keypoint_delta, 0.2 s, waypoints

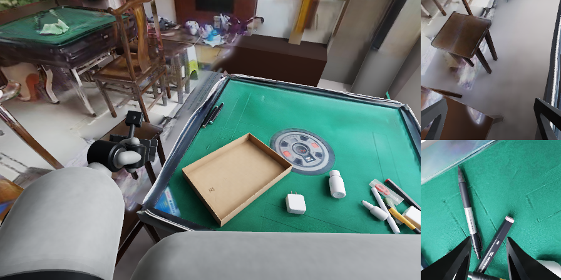R 495 521 154, -23 95 -20, -66 0 75, 35. L -245 501 465, -13 66 74, 98 20 -1, 89. Base. Camera 605, -1 72 70, 100 1 0

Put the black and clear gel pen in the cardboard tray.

R502503494502500501503500488 L500500500
